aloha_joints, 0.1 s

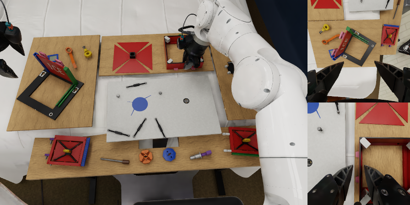R joints 10 -87 -71 -29 84 1 72, 593 -121 73, 0 26 -96, 100 3 0, 29. L joints -45 -56 82 -53 -59 -13 -80, 478 447 249, 0 0 -100, -100 -2 0, 83. Camera 89 34 735, 44 -2 -90, -4 -100 0
[-0.779, -0.976, 1.439, -0.922, -1.036, -0.229, -1.404, 1.00, 0.171, -1.519, -1.246, -0.502, 1.461, 0.013, 1.249, 0.35]

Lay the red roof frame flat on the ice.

[-0.779, -0.976, 1.439, -0.922, -1.036, -0.229, -1.404, 1.00, 0.154, -1.523, -1.246, -0.492, 1.461, 0.012, 1.241, 0.34]
